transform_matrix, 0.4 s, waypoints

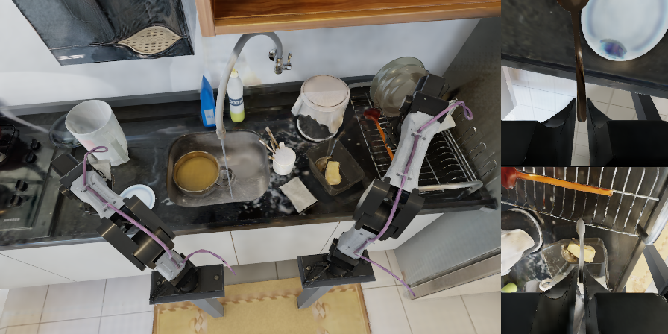R 285 -410 257, 31 -32 -90, -95 -20 -25, 7. L 206 461 136, 26 19 -95, 12 -98 -16, 12. Camera -196 34 983, 52 -3 -85, -9 -100 -2
right matrix: 0.094 -0.947 0.307 0.285 -0.927 -0.196 -0.319 -0.410 0.362 -0.255 -0.897 0.257; gripper: 0.007
left matrix: 0.959 0.122 0.258 0.206 0.074 -0.979 0.189 0.461 0.275 -0.162 -0.948 0.136; gripper: 0.012

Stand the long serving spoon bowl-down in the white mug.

right matrix: 0.094 -0.948 0.305 0.285 -0.928 -0.194 -0.319 -0.410 0.361 -0.253 -0.897 0.257; gripper: 0.000
left matrix: 0.880 -0.364 0.304 0.204 -0.450 -0.844 0.292 0.364 0.151 -0.393 -0.907 0.203; gripper: 0.000
